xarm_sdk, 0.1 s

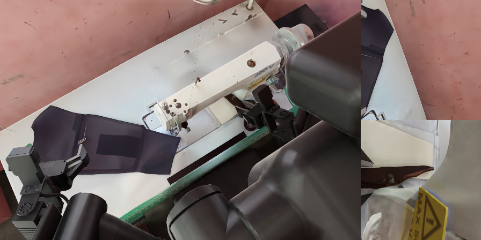R 245 -129 28, 70 8 -71, 12 -99 0, 31. L 355 431 274, 76 -31 -57, -39 -92 -2, 106. Camera 83 240 939, 25 -15 -96, -53 -85 0
right.set_servo_cartesian([244.7, -129.1, 27.9, 179.9, -44.6, 6.7])
right.set_gripper_position(245)
left.set_servo_cartesian([355.3, 430.9, 274.3, -177.9, -55.1, -24.9])
left.set_gripper_position(846)

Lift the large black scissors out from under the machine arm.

right.set_servo_cartesian([233.9, -126.1, 51.4, 180.2, -45.3, 14.1])
right.set_gripper_position(0)
left.set_servo_cartesian([315.7, 391.8, 267.7, -177.7, -53.1, -34.6])
left.set_gripper_position(742)
